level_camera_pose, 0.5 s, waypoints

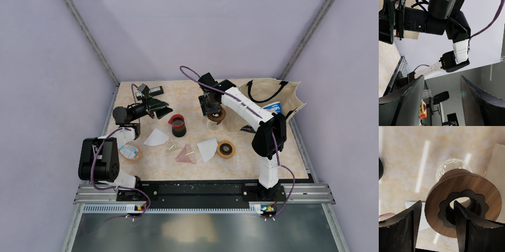R 83 711 484, -10 92 38, 96 0 27, 45. L -113 555 417, 93 -20 31, -14 -97 -18, 50. Camera 854, -3 87 50, 100 3 0
R521678371490592538596500527045 L472639354593480531486403482050

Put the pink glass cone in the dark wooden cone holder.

R519668370489592538596501526046 L470640347595484525489403480050
